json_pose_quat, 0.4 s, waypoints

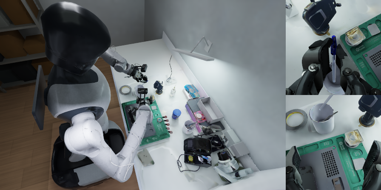R 365 81 183, 27 86 -42, 95 -30 0, 105. L 420 233 179, 71 -40 -58, -49 -87 0, 5. Camera 173 -505 1085, 17 55 -82, 96 -28 1
{"right": {"position": [0.365, 0.081, 0.183], "rotation": [0.318, -0.682, -0.497, -0.432], "gripper": 0.105}, "left": {"position": [0.420, 0.233, 0.179], "rotation": [0.114, 0.861, -0.226, 0.442], "gripper": 0.005}}

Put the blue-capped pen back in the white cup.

{"right": {"position": [0.365, 0.082, 0.183]}, "left": {"position": [0.410, 0.239, 0.135], "rotation": [0.116, 0.861, -0.226, 0.441], "gripper": 0.000}}
